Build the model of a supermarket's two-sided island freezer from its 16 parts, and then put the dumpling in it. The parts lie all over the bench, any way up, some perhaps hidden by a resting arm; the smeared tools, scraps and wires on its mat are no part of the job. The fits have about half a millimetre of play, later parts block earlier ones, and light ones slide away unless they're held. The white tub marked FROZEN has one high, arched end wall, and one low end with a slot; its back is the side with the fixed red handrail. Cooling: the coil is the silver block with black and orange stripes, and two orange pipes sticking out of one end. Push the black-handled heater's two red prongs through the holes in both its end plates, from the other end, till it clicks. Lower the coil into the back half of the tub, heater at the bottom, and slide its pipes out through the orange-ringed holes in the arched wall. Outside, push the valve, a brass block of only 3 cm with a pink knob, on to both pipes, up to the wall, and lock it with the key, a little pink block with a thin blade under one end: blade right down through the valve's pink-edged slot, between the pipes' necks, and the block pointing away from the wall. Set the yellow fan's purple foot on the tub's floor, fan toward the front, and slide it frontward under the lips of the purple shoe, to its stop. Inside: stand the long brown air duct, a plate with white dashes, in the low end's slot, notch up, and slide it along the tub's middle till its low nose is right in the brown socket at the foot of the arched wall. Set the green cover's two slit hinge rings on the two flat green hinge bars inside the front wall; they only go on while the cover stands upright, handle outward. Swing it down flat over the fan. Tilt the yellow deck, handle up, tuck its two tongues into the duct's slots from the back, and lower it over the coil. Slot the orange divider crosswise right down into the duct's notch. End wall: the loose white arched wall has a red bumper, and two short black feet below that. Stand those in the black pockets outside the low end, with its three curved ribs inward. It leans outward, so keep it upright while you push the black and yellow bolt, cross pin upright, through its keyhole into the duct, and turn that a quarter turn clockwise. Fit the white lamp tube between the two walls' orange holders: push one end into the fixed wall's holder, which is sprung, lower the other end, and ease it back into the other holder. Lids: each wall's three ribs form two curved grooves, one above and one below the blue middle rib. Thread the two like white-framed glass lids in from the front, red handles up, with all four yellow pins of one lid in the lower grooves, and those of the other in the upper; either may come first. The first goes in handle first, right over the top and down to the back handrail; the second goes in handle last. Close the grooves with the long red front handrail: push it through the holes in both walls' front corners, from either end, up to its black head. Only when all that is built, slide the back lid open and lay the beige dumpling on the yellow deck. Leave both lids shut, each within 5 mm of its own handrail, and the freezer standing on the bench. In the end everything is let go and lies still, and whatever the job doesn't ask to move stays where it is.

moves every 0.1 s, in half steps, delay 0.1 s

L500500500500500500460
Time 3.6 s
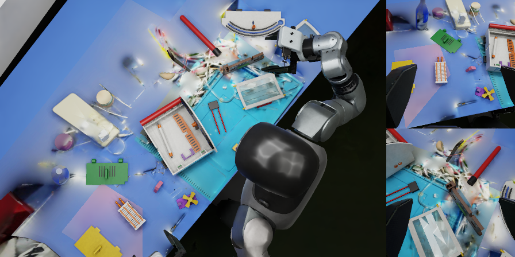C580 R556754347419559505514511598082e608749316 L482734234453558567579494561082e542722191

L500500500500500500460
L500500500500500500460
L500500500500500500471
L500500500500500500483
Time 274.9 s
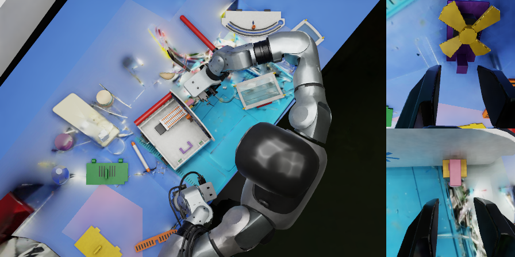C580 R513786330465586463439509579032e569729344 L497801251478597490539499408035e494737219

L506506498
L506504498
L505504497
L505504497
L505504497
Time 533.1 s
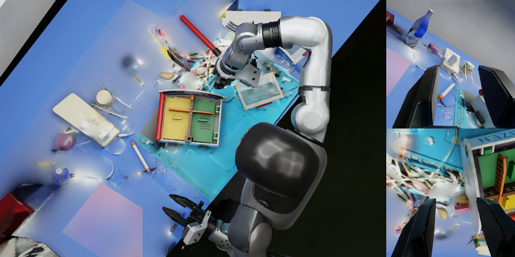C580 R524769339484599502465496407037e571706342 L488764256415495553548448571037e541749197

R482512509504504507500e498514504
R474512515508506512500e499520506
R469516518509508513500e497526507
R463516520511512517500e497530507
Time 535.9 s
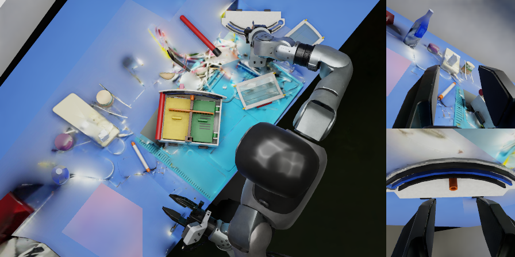C580 R557788384507580560401500512037e595739335 L488764256415495553548448571037e541749197

hold
R502500499502498499495
R500498500502498499495
hold
hold
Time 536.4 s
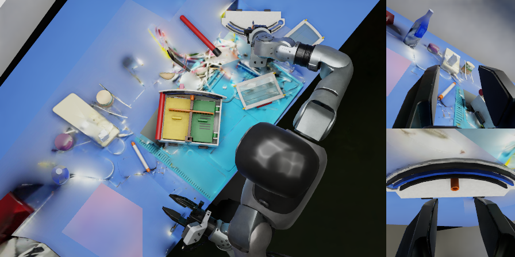C580 R557788383507579560401501511033e595739335 L488764256415495553548448571037e541749197

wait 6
R501506504
R501510509497500499500
R502514513
R502518511
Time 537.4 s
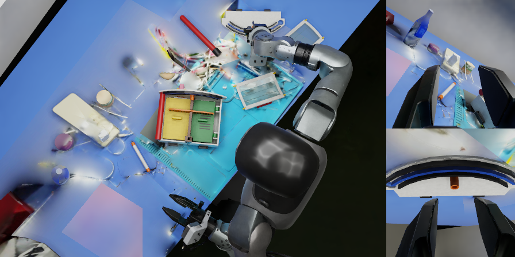C580 R557788385507579561401501511033e595739336 L488764256415495553548448571037e541749197

R503518508
R502516506
R501516504
R501514504
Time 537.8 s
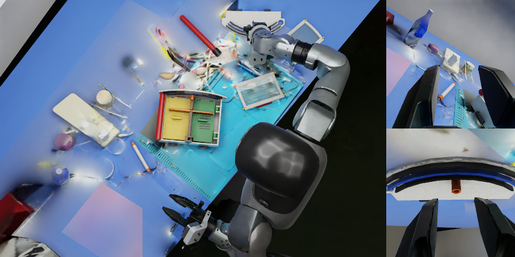C580 R558791387508580560401501511033e594740336 L488764256415495553548448571037e541749197

R501512504
R499512506
R499512503
R499510503
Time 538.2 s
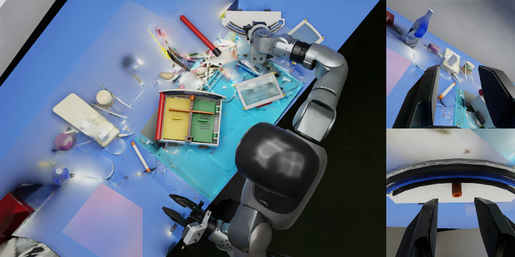C580 R558792388508580560401501511033e593741336 L488764256415495553548448571037e541749197

R499510503
R499512503
R499512503
R499512503
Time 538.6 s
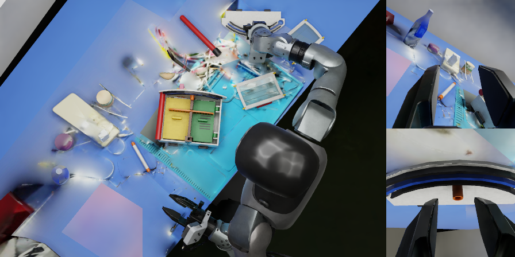C580 R558793389508580560401501511033e592741336 L488764256415495553548448571037e541749197

R499512503
R499512503
R499512503
R498508501
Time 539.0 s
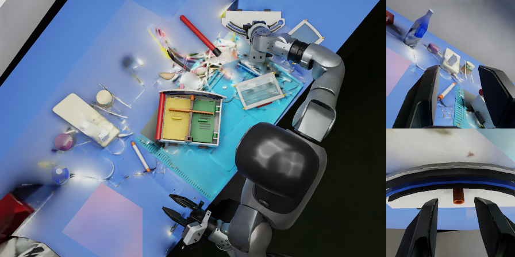C580 R558794390508580560401501511033e591742336 L488764256415495553548448571037e541749197

R499506498
R498506497
R498504497
R498504497
R498504497
R498504497
R498504497
R498504497
R498504497
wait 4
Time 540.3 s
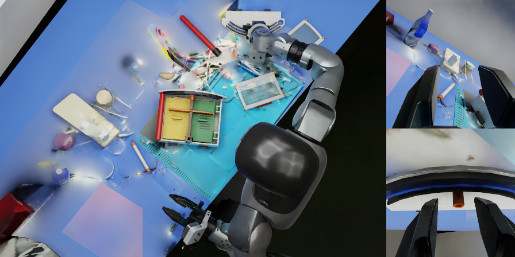C580 R558795390508580560401501511033e591742336 L488764256415495553548448571037e541749197

R498502501498500501467
R500500500498500501467
R500502500498500501483
R499502498498500501491
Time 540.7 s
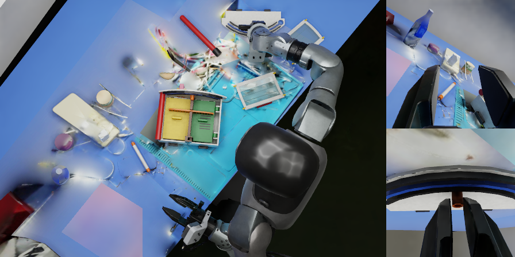C580 R558795390508580560401501511010e590742336 L488764256415495553548448571037e541749197

R502502499500500500491
R502502499500500500491
R501490494
R502478492
R501478494
R499470498
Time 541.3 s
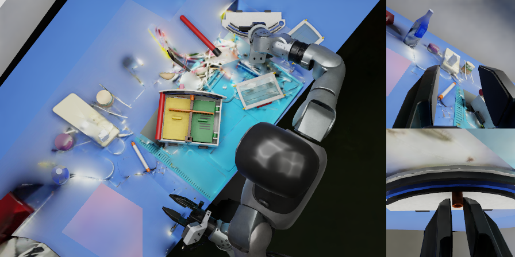C580 R558794389507580560401502510010e592742336 L488764256415495553548448571037e541749197

R501468497
R502474499
R498484501
R499492503
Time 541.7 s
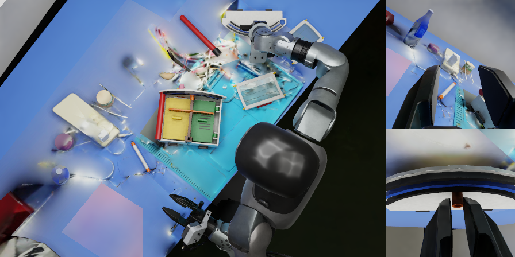C580 R558790388507580560401501510010e593740336 L488764256415495553548448571037e541749197

R502492503
R502492503
R501492504
R503494505
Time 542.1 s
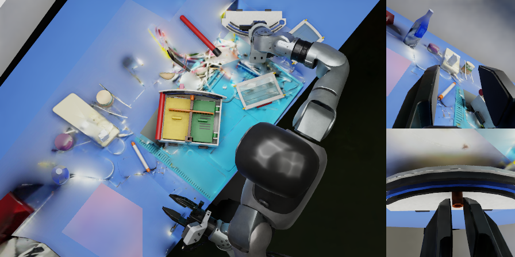C580 R557790387507580559400501510010e593740336 L488764256415495553548448571037e541749197

R503494505
R502494506
R503494505
R503494505
R501492504
R501494504
R502494503e501496502
R506494501497504499491e501494502
R509496496491506501491e504490502
R512496489483508504491e507486503
R514494486480510506491e509480503
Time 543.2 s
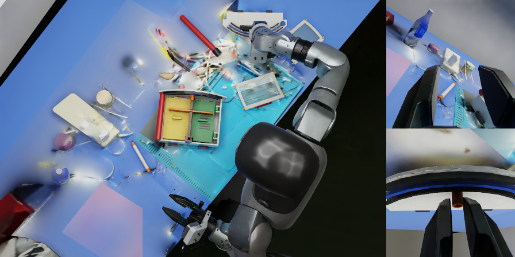C580 R558791387508582556401502511010e593739337 L488764256415495553548448571037e541749197

R514494478474510508491e509476503
R510490472471510510491e509474503
R502486467467510515491e509472503
R497480463465510516491e509470503
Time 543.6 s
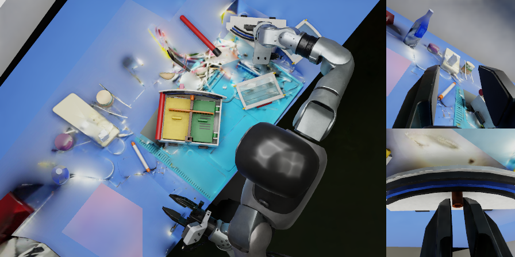C580 R560790383507590542401500516010e595735337 L488764256415495553548448571037e541749197

R489474459463508520491e509466503
R482466455462506523491e508466502
R472456451462504525491e507464503
R463448448463502527491e506464501
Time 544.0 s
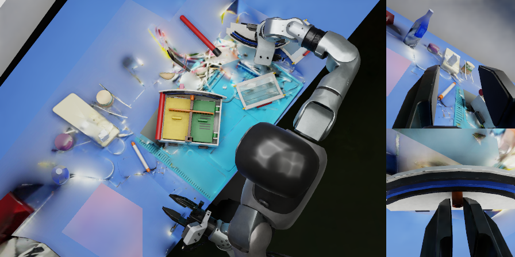C580 R559786376499598522402494521010e597730338 L488764256415495553548448571037e541749197

R457442450464500529491e503464501
R451436448463498532491e501466502
R450430450467496534491e500466500
R449426452469496533491e500466500
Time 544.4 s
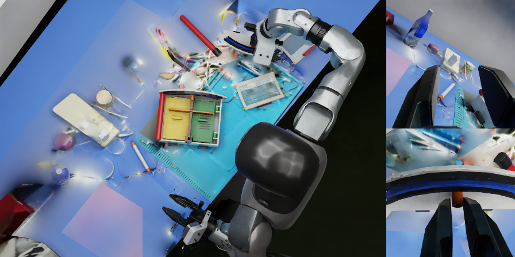C580 R554779368485599503404485523010e597724338 L488764256415495553548448571037e541749197

R447424453472494533491e497470499
R447424456474492534491e497472499
R455428461478492529491e497476499
R459432467482492527491e496478501
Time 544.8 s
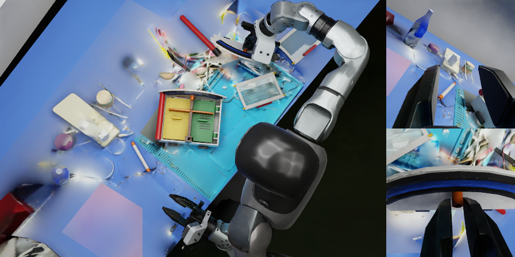C580 R546767360468593485407472523010e597719338 L488764256415495553548448571037e541749197

R466442474484494523491e497482499
R475454481488496518491e497486499
R482468488492498513491e499490498
R487478494497500509491e499494498
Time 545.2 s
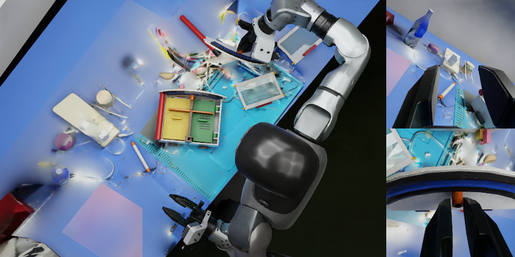C580 R542760356460589476409465522010e597716338 L488764256415495553548448571037e541749197

R491484497497500507491
R493486500499500506491
R491488501499500506491
R493488500
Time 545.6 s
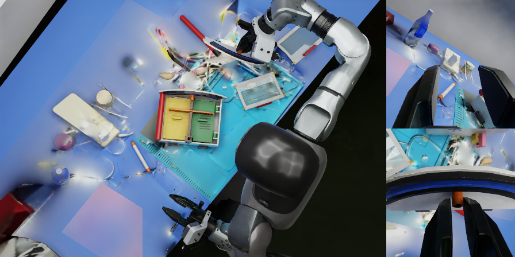C580 R541759355458588475410463522010e597716338 L488764256415495553548448571037e541749197

R494490502
R496490501
R494490502
R494490502
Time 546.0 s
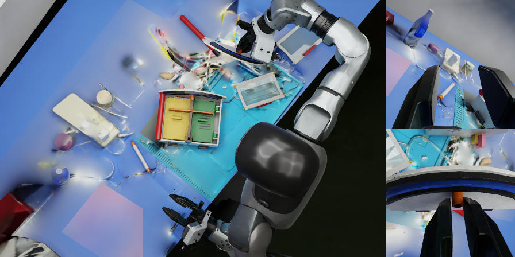C580 R541759355459588475409463521010e596716338 L488764256415495553548448571037e541749197

R494490502
R496490501
R496490501
R494488502
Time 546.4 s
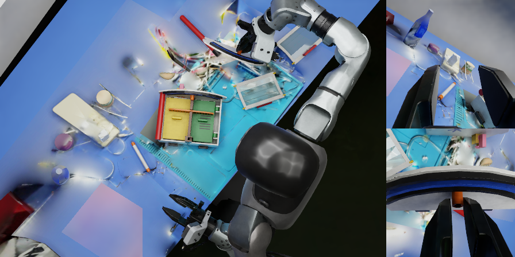C580 R541759355459588475409463521010e596716338 L488764256415495553548448571037e541749197

R491488501499502506491
R493488500
R493488500
R491488501499502506491
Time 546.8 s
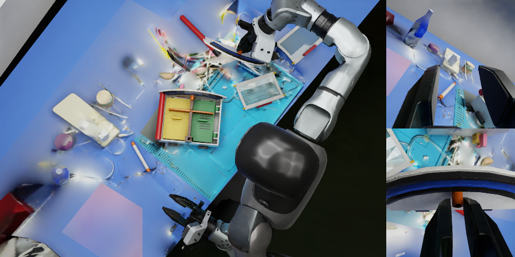C580 R541759355459588475409464522010e597716338 L488764256415495553548448571037e541749197

R484484491492500510491
R479482480484500516491
R478482471478500517491
R480486470478500517491
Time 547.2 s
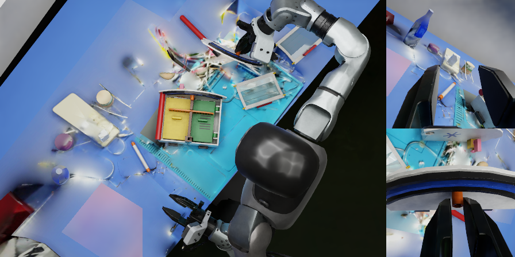C580 R540758354456586473410462523010e596716338 L488764256415495553548448571037e541749197

R480484470478500517491
R477484469478500517491
R476482468478500517491
R477482469478500517491
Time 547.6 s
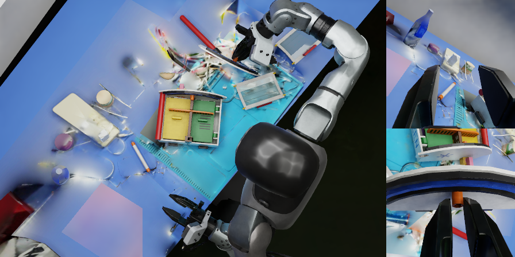C580 R537758348450578461413458528010e597719338 L488764256415495553548448571037e541749197

R478484471478500517491
R478484471478500517491
R477484469476500518491
R477484469478502517491
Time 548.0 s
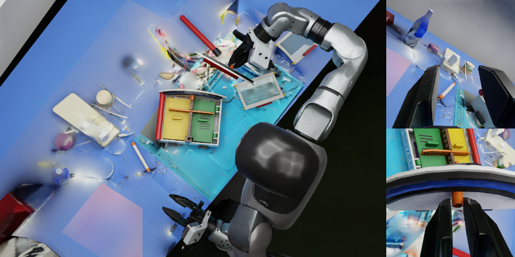C580 R534757343446569452416456532010e597722338 L488764256415495553548448571037e541749197

R477484469478502517491
R477486469477500516491
R477488469477500516491
R480486470477500516491
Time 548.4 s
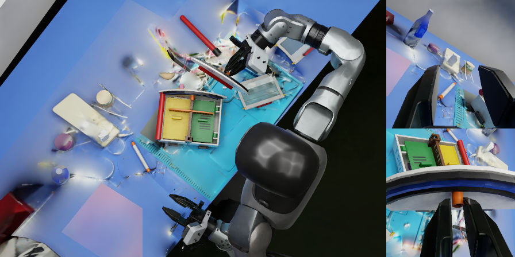C580 R531757337441558444419454537010e597725338 L488764256415495553548448571037e541749197

R486488478483502511491
R483486478484502513491
R481488474483502514491
R480488470479500516491
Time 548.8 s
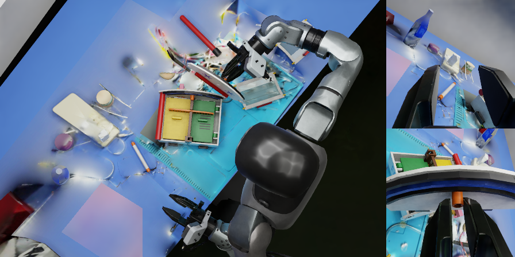C580 R529757333439551440421453540010e597728338 L488764256415495553548448571037e541749197

R480490470481500515491
R482490473483500514491
R482494473483500511491
R482494473483500511491
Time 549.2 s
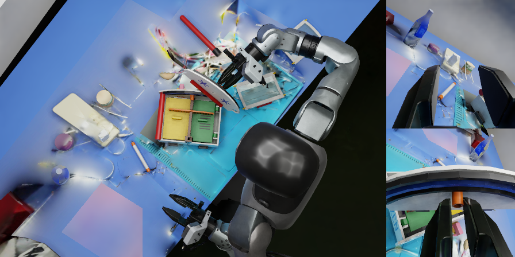C580 R526757327436539434425453546010e597733337 L488764256415495553548448571037e541749197

R483494471484500513491
R483494471484500513491
R482494469484500513491
R486494476488500511491
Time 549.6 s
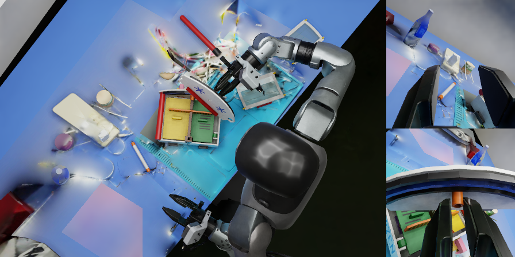C580 R523758322434529431427453550010e596737336 L488764256415495553548448571037e541749197

R486496476488498508491
R485498474487498509491
R483498471485500510491
R484500469488500511491
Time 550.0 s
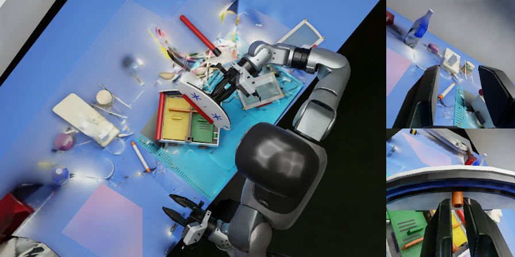C580 R521759318434523429428453552010e594741335 L488764256415495553548448571037e541749197

R484498469488500511491
R483498468488498511491
R483498468487498509491
R484500469488498508491
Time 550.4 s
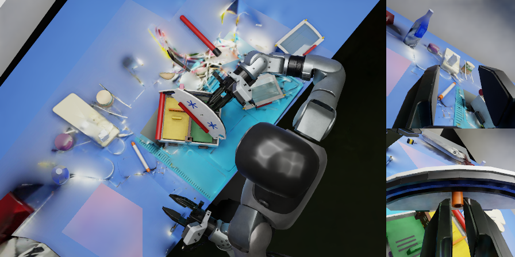C580 R517761312433515427430454555010e592746333 L488764256415495553548448571037e541749197

R486504471492500506491
R484504472493500507491
R484504469493500507491
R484502469493500507491
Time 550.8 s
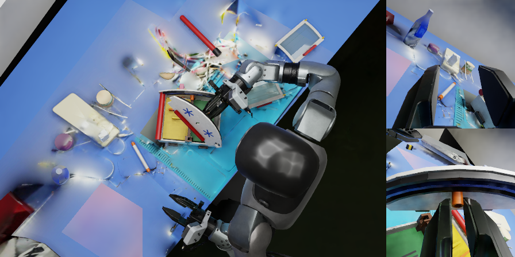C580 R515763308433511427431455557010e591750331 L488764256415495553548448571037e541749197

R486504468493500504491
R484504469493498504491
R488502472493498507491
R492496481494498506491 L501504512502506499500
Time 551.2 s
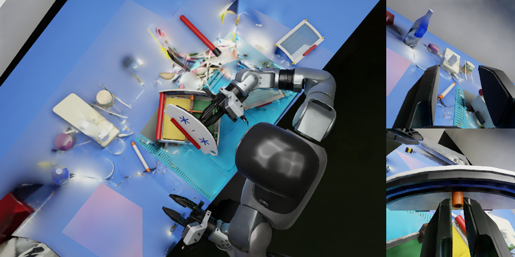C580 R512765303433508427432455558010e588754329 L488764256415495553548448571037e541749197

R498492489496500505491 L501508523503512498500
R498490494 L502514532505516497500
R499488496496500505491 L503518534503516493500
R501490494 L503520534503516493500
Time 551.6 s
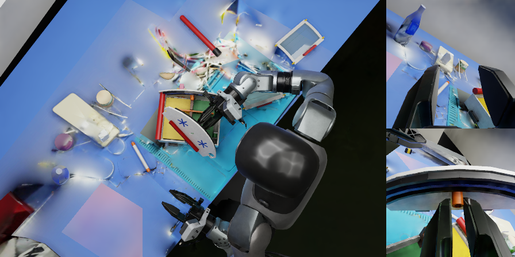C580 R511766302432507427432455558010e588755328 L488765260419493558552446566037e539750198

R501488494495498503491 L504516528501514494500
R501488494495498503491 L504516528504514495492
R501488494495498503491 L507514532504516495492
R499488496495498503491 L508514533506518494495
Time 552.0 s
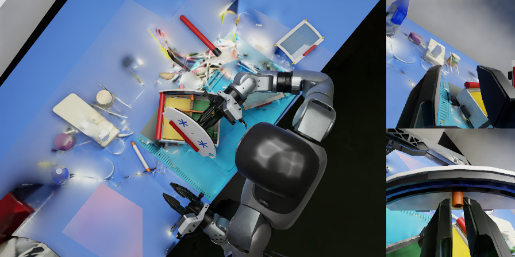C580 R511766302432507427432455558010e588755328 L489767265424493564556443560032e536752199

R499488496495500503491 L508512533506518494500
R499488496496500505491 L508512533506518494500
R499490496 L506510523502512496500
R501490497 L506508523502512496493
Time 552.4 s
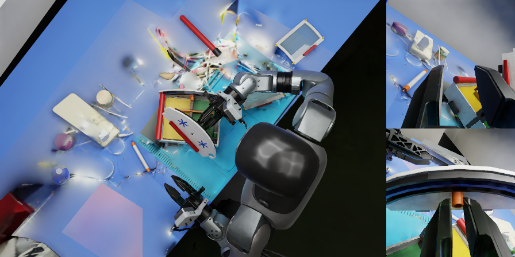C580 R511766301433507426432455558010e587755328 L490768270430492571560439553029e534754201

R501490497 L507506529505516497493
R501492497 L509506535509520496500
R501492497 L511506534508520494500
R501492497 L510506529507516496500
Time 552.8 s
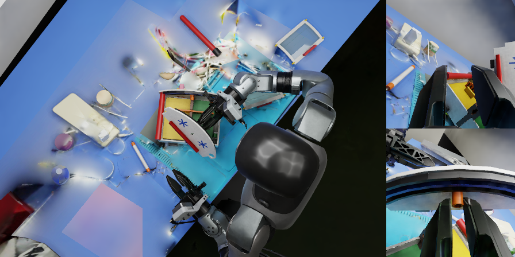C580 R511765301433506426432455558010e587755328 L491768275436490576563437545023e532756202

R501492497 L513504530507516496500
R501492497 L512502533508518494500
R501494497 L513500534510520493500
R501494497 L514500532510518493500
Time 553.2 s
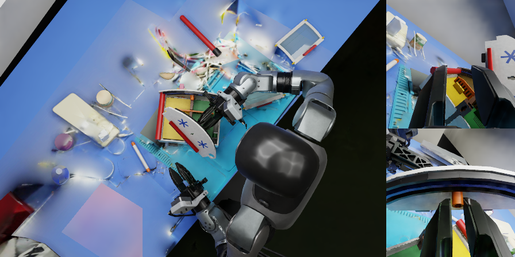C580 R511765301433506426433455558010e588755328 L493769280445488582566433534023e529757204

R499496498 L511500524507514496500
L510498522508514497500
L510496522508514497500
L510496522509514496500
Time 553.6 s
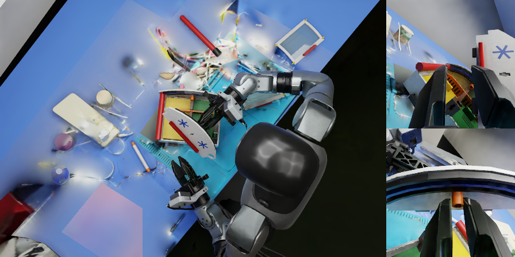C580 R511765301433505426433454558010e588755328 L495768284452485586567430524023e527758206

L510496522509514496500
L509496521508512497500
L509496518505510497500
L507496514505510497500
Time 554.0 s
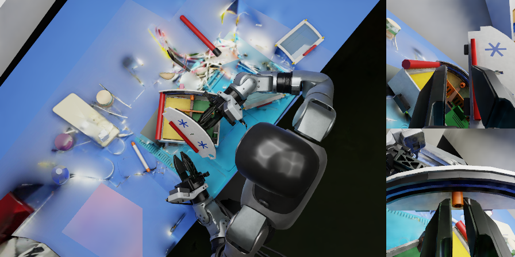C580 R511765301433505426433454558010e588755328 L497767287458481589567427516023e526759207

L507494514506510498500
L506492513506508498500
L506494513506508498500
L505494511506508498500
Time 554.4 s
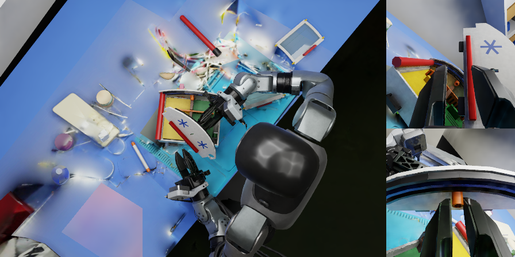C580 R511765301432505426433455559010e588755328 L498767289462479590567426511023e525760208

L505494511506508498500
L505496511506506498500
L505494511504506499500
L505494511504506499500
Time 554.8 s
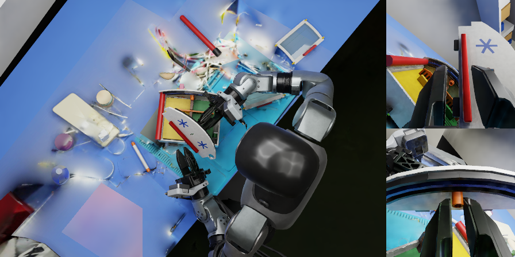C580 R511765301433505426433455559010e587755328 L499766290465477591566425506023e524760209

L505494511504508499500
L502492511506508498500
L504494509505508497500
L504494509503506498500
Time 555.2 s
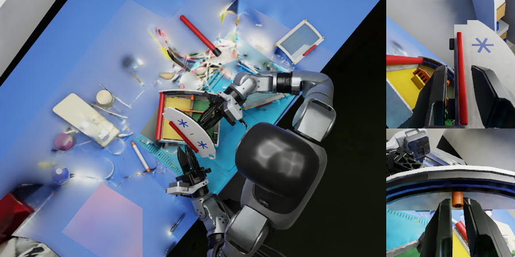C580 R511765301433505426433455559010e587755328 L499765291468475591565424502023e524761209

L505494511504506499500
L504494509504504499500
L502496506
L499498503
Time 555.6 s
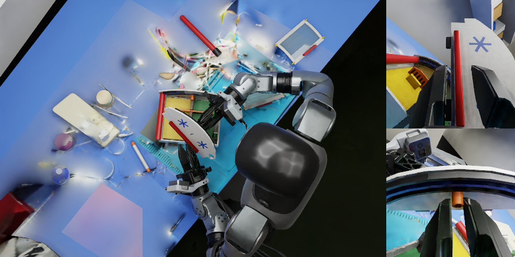C580 R511765301433504426433455559010e587755328 L500765292470474592565424500023e523761210

L499496503
L499496503
L499498503
L499498503
L499496503
L499498503
L499498503
L499498503
L499496503
L499498503
L495494511
L491492518498502501500
L489492524
